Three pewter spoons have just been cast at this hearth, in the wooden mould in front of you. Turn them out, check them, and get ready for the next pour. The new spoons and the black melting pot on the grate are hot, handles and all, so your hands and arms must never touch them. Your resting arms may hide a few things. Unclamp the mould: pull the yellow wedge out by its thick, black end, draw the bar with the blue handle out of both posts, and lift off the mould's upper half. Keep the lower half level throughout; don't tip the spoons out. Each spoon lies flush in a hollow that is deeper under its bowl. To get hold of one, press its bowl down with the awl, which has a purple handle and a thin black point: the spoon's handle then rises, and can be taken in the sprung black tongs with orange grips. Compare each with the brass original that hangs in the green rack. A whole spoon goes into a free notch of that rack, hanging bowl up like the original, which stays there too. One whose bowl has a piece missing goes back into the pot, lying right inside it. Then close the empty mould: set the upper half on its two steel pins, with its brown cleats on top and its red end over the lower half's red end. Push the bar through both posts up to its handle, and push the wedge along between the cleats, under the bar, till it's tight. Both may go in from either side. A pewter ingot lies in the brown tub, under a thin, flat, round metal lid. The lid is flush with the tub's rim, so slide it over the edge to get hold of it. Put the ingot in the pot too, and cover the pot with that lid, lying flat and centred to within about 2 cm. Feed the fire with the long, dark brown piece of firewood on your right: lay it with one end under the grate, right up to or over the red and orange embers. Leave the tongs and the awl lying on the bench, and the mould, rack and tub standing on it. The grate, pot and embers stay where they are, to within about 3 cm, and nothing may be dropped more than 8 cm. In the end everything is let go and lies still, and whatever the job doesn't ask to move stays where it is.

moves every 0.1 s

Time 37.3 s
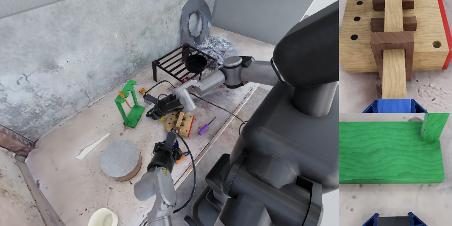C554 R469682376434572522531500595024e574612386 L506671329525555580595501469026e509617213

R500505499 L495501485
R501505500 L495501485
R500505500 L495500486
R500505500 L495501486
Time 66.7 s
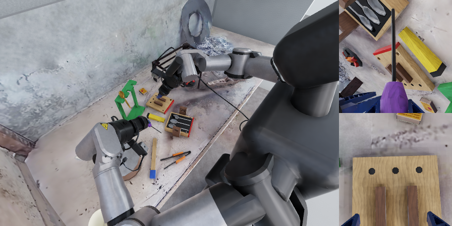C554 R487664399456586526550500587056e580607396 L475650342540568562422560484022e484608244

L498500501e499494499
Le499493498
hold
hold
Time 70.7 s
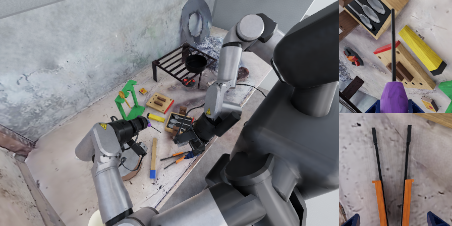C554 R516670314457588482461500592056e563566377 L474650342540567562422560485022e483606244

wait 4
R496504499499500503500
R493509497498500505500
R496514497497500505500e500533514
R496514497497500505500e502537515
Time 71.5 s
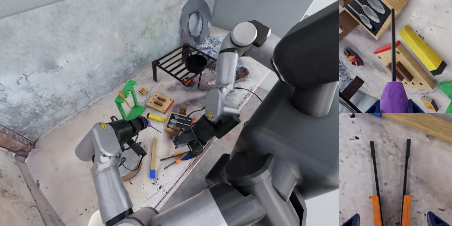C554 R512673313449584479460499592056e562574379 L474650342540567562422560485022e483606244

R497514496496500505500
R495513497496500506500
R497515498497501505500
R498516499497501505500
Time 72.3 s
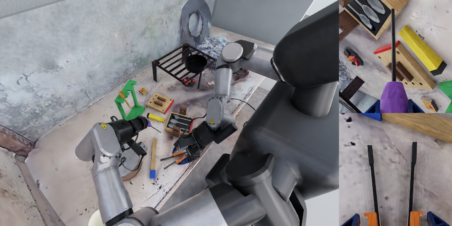C554 R509683311440576474460500592056e565594385 L474650342540567562422560485022e483606244

R501509500
R501503500e503507501
R500500500500500499466e504507503
R500500501500501499466
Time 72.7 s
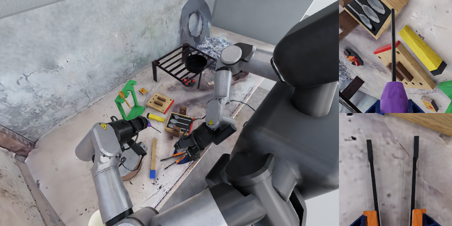C554 R509685311441577474460500591043e566597385 L474650342540567562422560485022e483606244

R499500502500501500479
R500500501500501500494
hold
Re505509504
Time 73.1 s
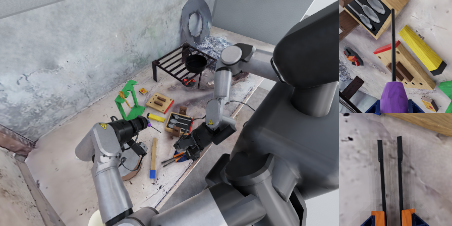C554 R509685311441577475460499592027e566597385 L474650342540567562422560485022e483606244

R500494500e505506505
R500489501499501500506
R499485501
R500485501
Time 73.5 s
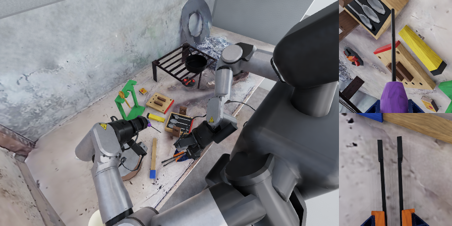C554 R509682311441577474461500592027e567598386 L474650342540567562422560485022e483606244

R499484501
R499484501
R499484502
R499485501
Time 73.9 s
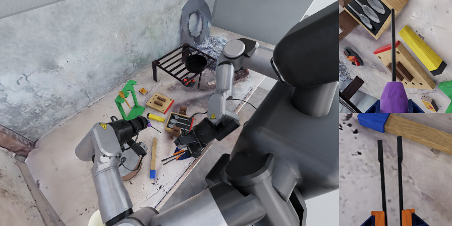C554 R509675311441577474461500592027e567593387 L474650342540567562422560485022e483606244

R499485501
R499484501
R499484502
R499484501
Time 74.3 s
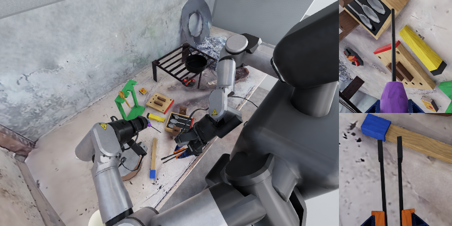C554 R509670311441577474461500592027e567588388 L474650342540567562422560485022e483606244

R499490501
R499496501
hold
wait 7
R504497504500502497500
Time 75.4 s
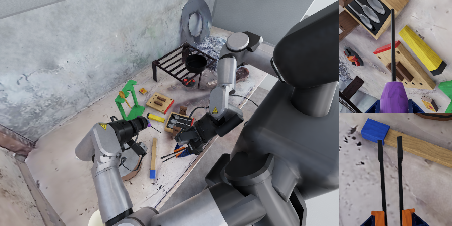C554 R509668311441576475461500592027e567587388 L474650342540567562422560485022e483606244

R508494507500504495500
R503493505501502498500
R504493505500503497500
R507493507500504495500
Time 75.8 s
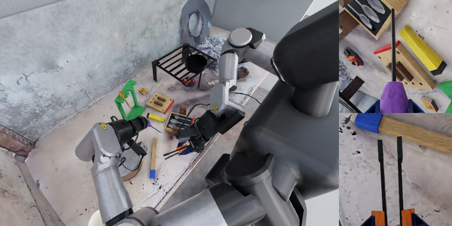C554 R513666314445581478466503594027e568583388 L474650342540567562422560485022e483606244

R503494505500503498500 Le499492498
R504494505501503498500 Le498491497
R508493507501504495500
R503493505500502498500
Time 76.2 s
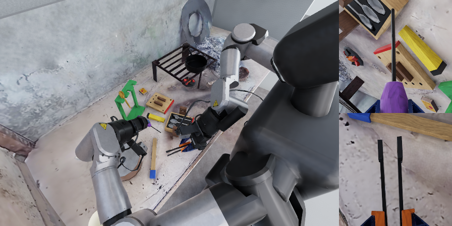C554 R515664317449584481471504596027e568579389 L474650342540567562422560485022e483604244

R502493505500503498500
R507494507500504495500
R504494505500503498500
R504494506501503498500
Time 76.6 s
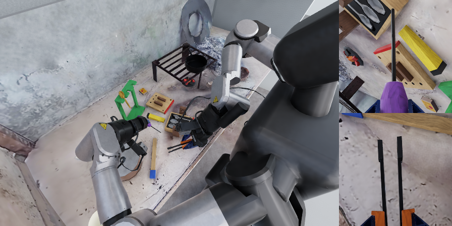C554 R518662319452586484476505597027e569576390 L474650342540567562422560485022e483604244

R508493507501504495500
R503493505500502497500
R502493505500503498500
R506493507500505496500 Le499494498
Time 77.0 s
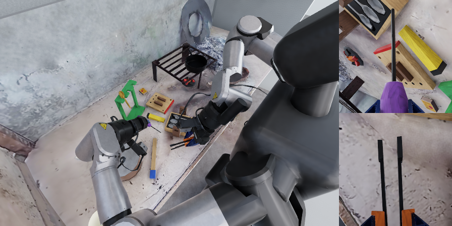C554 R521660321457589486481506598027e570573390 L474650342540567562422560485022e483604244

R503494505500503498500 Le499493498
R503494506500503497500
R508494507501504495500
R502494505501503498500
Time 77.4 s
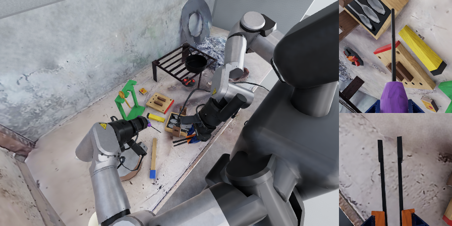C554 R523658324461592489486506599027e571571390 L474650342540567562422560485022e483602243

R503494505500503498500
R507493508500504496500
R503494506500503497500
R503494506500503497500
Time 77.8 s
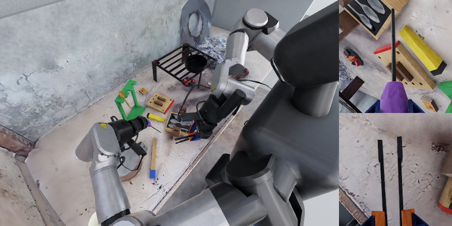C554 R526655326466593490491507599027e572569391 L474650342540567562422560485022e483602243

R506493508501505496500
R503494506501503498500
R503495505500503497500
R506494508500505495500
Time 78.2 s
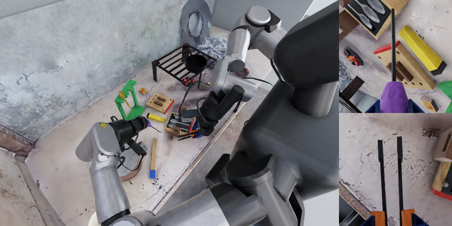C554 R529653329471595493497507600027e573567392 L474650342540567562422560485022e483602243

R502495506500504497500
R503496507500503497500
R507496510501505495500
R503496507501504497500
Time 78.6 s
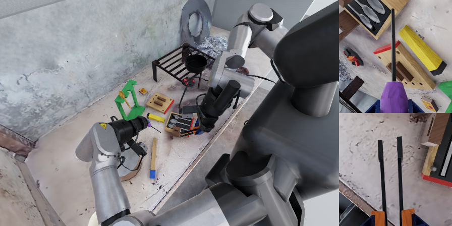C554 R531652332477597495503506600027e575566392 L474650342540567562422560485022e483602243

R502497507500504497500 L504501503500496500490
R506498510500506494500 L508503507500492500490
R503498508500504496500 L507505503499495500490
R502499508500504496500 L507505503499496500490
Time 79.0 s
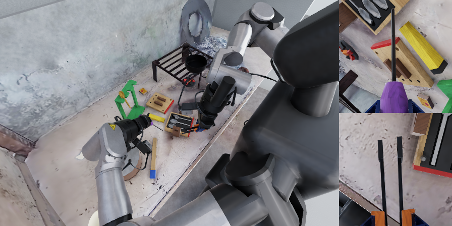C554 R533651335483598496509505599027e576565393 L476650344535567565423560479022e483602240

R505500511501506494500 L508505507500493500490
R503501508501504497500 L508504504500496500490
R503502508500503497500 L508505503499495500490
R505503512500504495500 L508505506499492500490
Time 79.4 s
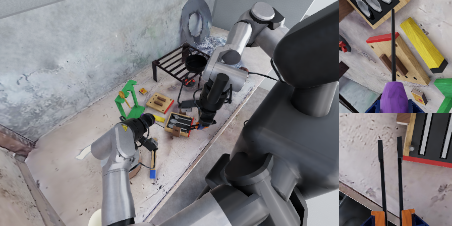C554 R536651339489599497514504599027e576565394 L479652347528567568425560471022e484601238

R503503510500504496500 L508505503500496500490
R502504509500504497500 L507505503500496500490
R503505510500504496500 L508505506499493500490
R503504508501503496500 L508504504499496500490
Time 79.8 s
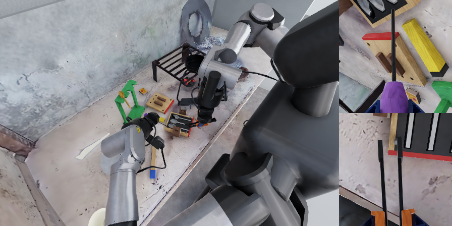C554 R537653342494600498520503598027e577567395 L482653349523568570428560465022e484599237

R502505508501503497500 L507503504500496501490
R502506508500504496500 L506503505500494500490
R502506508500504496500 L509503505500496500490
R501506507500503497500 L507503505500496500490
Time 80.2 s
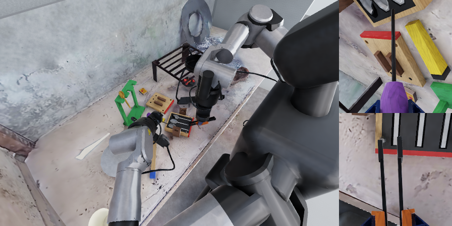C554 R538654345499600499524502597027e577568395 L484654351517568572431560460022e484598236

R502506507500502497500 L507502505500496500490
R501506507500502497500 L506502504500496501490
R501505506500503498500 L505502504500496501490
R501505505500502498500 L505502503500497500490
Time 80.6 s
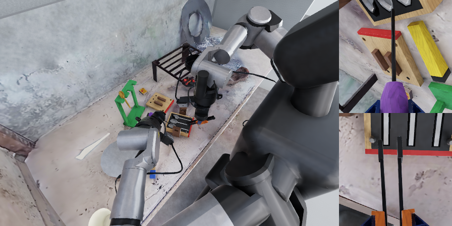C554 R538656348502600499527501596027e577569396 L486655353512568572433560455022e484598237

R501505504500502498500 L506501504500498500490
R501504504 L505501504500497500490
R501504503501502498500 L505502503
R501504504 L505502502500498500490
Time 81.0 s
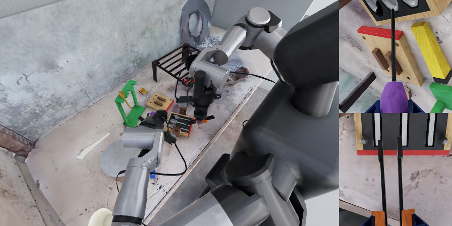C554 R538657349504600499529500596027e577570396 L487656354510568573435560453022e484599238

R501504503500501498500 L504502502
R500503502 L504502501500499500490
R500503502 L503503501500498500490
R501503502500501499500 L504503502
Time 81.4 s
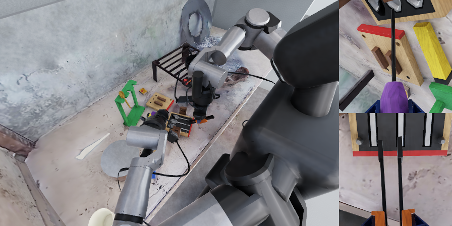C554 R538659350506600499530499595027e577571396 L489656355507567573436560451022e484600238

R501503503500502498500 L504502502500498500490
R500503503 L504502502500497499490
R500504503 L504502502
R501504503500501499500 L503502502499498500490
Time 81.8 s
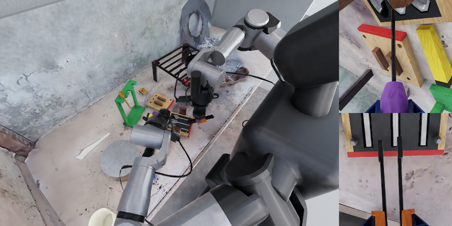C554 R539659351507600499531499595027e577571396 L490657356505568573439560449022e484602239

R501504503500502498500 L503502502
R500503503 L505500503500498500490
R500502501 L502500501
hold
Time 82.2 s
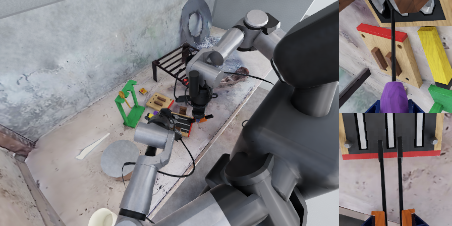C554 R539660352508600499533498594027e577572396 L491657357503568573440560447022e484603240

hold
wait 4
R500503501 L500504501
R499505501 L501508502
R498506501501500501500 L501510502
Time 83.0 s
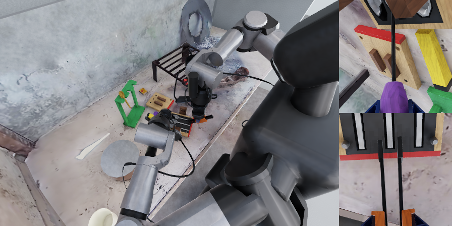C554 R539662353509600499533498594027e577573396 L491659357503568573440560447022e484605240

R498505500 L501508501
R499505500 L500506500
R498506500 L501506500
R498506500 L501506500
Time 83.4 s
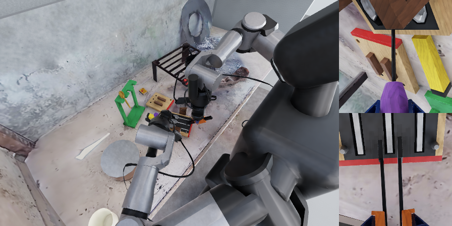C554 R538663353509600500533498594027e576574396 L491661357503568573440560447022e485606240

R498506500500500501500 L501506500
R498503500 L500506500
L500506500
L500504500
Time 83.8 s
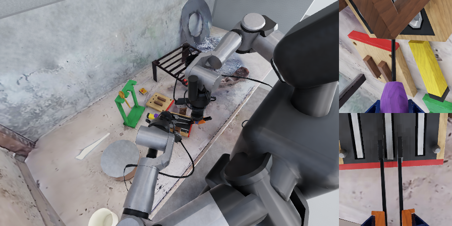C554 R538665353508600500533498594027e576574396 L491663357503568573440560447022e485608240

hold
R499500500500500501490
hold
R500500500500500500476
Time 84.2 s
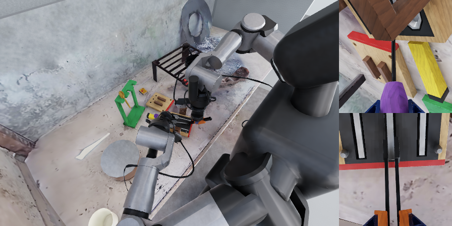C554 R538665353507600500533498594023e576574396 L491663357503568573440560447022e485608240

R500499501500500500478
R499499501500500500479 L498495499
R500500501500500500479 L496490498
L494486499
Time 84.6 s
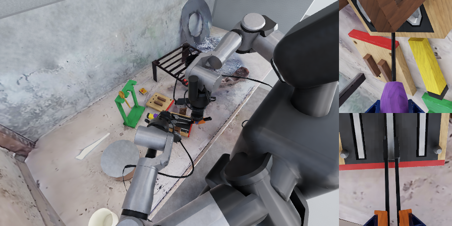C554 R538665353507600500533498594023e576574396 L490661357504568573440560447022e485606240

L494485499
R500495501 L494485497501501501490
R500491501 L494486496
R499489500 L495487494500504500490
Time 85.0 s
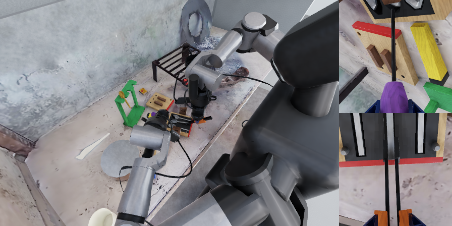C554 R538663353508600499533498594023e576573396 L488656355505568573439560449022e484601238

R499489500 L496487493500507500490
R499488501 L494488492500506501490
R499486501 L495489491500505500490
R499485501 L495488491501506500490
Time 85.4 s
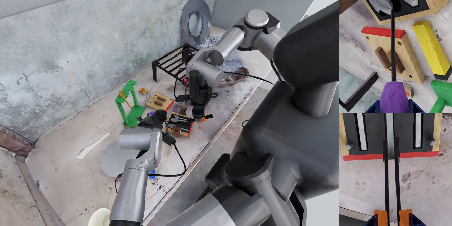C554 R538658353508600499533498594023e577571396 L487652351512568572433560455022e484596235

R499485501 L495489491501506500490
R499485500 L495490490500505500490
R500485500 L495490490499506500490
R500485501 L495490491500506500490
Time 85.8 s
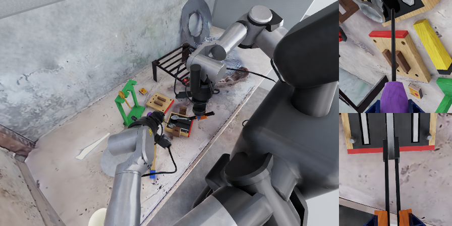C554 R538653353508600499533498594023e578568396 L486648348519568571429560462022e485593233

R500485501 L496490491500506500490
R499491500 L497495494
R498496501 L498497498
R499499501
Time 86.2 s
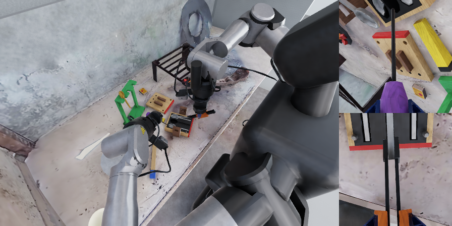C554 R538650353508600500533498594023e578567396 L485646346522568570428560465022e486592232

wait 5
R494500503502501504490 L496500496500498500490
R488501505503501508490 L492500492
R487501505503499510490 L490499490500497500490
R488502506503499510490 L489499490500496500490
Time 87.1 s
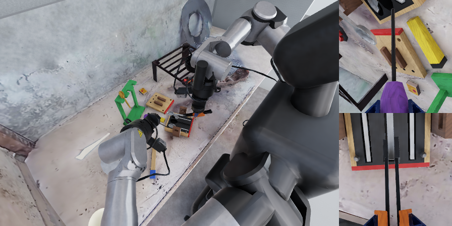C554 R533650355496600503533498594023e580566397 L482646342520568571429560463022e487590230

R488502506503500509490 L490499490500497500490
R488502506503500509490 L491500490500497500490
R487502505503500509490 L489500491500497500490
R488502505503500509490 L490500490500497500490
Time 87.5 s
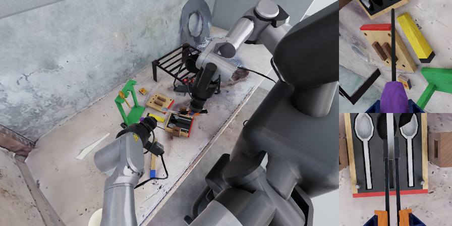C554 R528651357482598508534498594023e582565398 L478646338517568571431560460022e488587227

R488502505503500509490 L490499490500496500490
R488502506503499509490 L490499490500497500490
R488502506503499509490 L490499490500497500490
R488503505503500509490 L489500490500496500490
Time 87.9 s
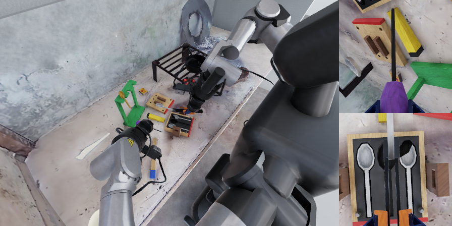C554 R521651360468594513534499594023e583565399 L475645334514568572432560457022e490584224

R489503505503500509490 L493500494
R489503505503500509490 L497500498
R489504505503500509490
R489504504503499508490
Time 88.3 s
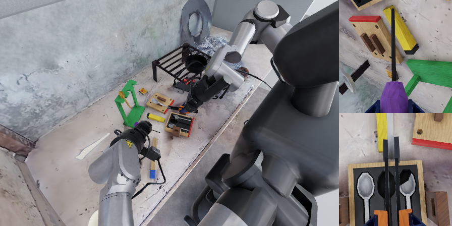C554 R516652362457589517535499594023e583566400 L474645333513568572433560456022e491582224

R489504504503499508490
R489504504503500509490
R490505503503500508490
R490505504503499508490
